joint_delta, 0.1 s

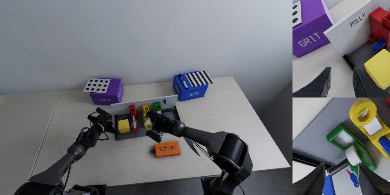R joints 50 102 -72 -33 53 -74, 324 -60 144, 52 -8 -85, 55 79 26, 44. L joints -12 77 -33 3 0 22, 347 229 163, 78 -15 -61, -43 -84 -34, 30. Camera -77 17 874, 62 -1 -79, -6 -100 -3

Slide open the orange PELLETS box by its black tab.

R467483534549493584502 L478544517839407221501
